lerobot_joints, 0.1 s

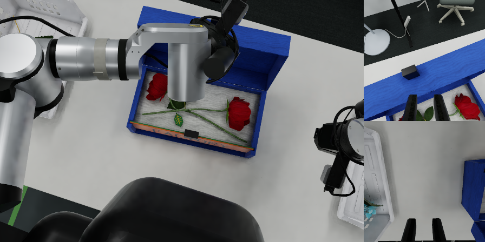R joints -48 -64 28 -93 -66 90 121, 382 -329 225, -1 1 -100, 0 100 1, 23. L joints -92 41 -67 -92 44 72 29, 517 18 332, 61 -11 -79, -28 -96 -8, 23. Camera 168 -9 1071, 19 6 -98, 30 -95 0
{"right_j1.pos": -48.1, "right_j2.pos": -64.1, "right_j3.pos": 27.5, "right_j4.pos": -93.5, "right_j5.pos": -66.5, "right_j6.pos": 89.6, "right_j7.pos": 121.2, "right_grip.pos": 25, "left_j1.pos": -92.0, "left_j2.pos": 41.0, "left_j3.pos": -66.7, "left_j4.pos": -91.7, "left_j5.pos": 44.0, "left_j6.pos": 71.8, "left_j7.pos": 28.7, "left_grip.pos": 25}

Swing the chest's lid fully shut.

{"right_j1.pos": -48.1, "right_j2.pos": -64.1, "right_j3.pos": 27.5, "right_j4.pos": -93.5, "right_j5.pos": -66.5, "right_j6.pos": 89.6, "right_j7.pos": 121.2, "right_grip.pos": 26, "left_j1.pos": -91.3, "left_j2.pos": 36.7, "left_j3.pos": -66.3, "left_j4.pos": -88.1, "left_j5.pos": 36.0, "left_j6.pos": 76.8, "left_j7.pos": 16.3, "left_grip.pos": 26}
